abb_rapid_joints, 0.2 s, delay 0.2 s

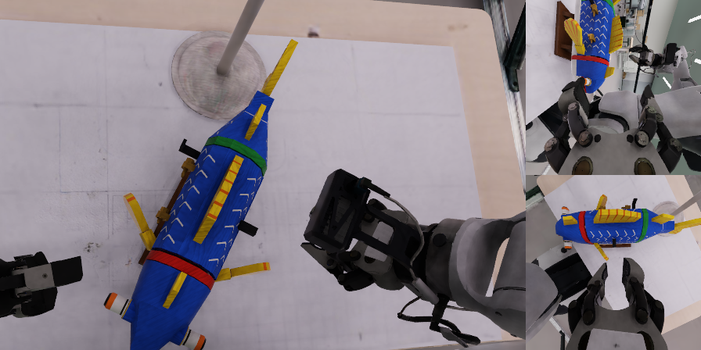R joints 3 -41 -42 -133 -20 31 20, 253 -45 223, 30 54 -79, 88 -48 1, 27. L joints 101 -29 -63 -90 -37 -39 -51, 224 217 213, 20 -95 -24, 1 -24 97, 89. Camera 147 199 852, 26 -28 -92, -8 -96 27
T_ROB_R: MoveAbsJ [3.3,-41.3,-42.3,-132.9,-20.4,30.9,20.2], vmax, fine, tool0;
T_ROB_R: g_MoveTo 26.6;
T_ROB_L: MoveAbsJ [101.4,-29.0,-63.2,-89.8,-36.5,-39.4,-51.5], vmax, fine, tool0;
T_ROB_L: g_MoveTo 89.4;

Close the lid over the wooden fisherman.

Stop;
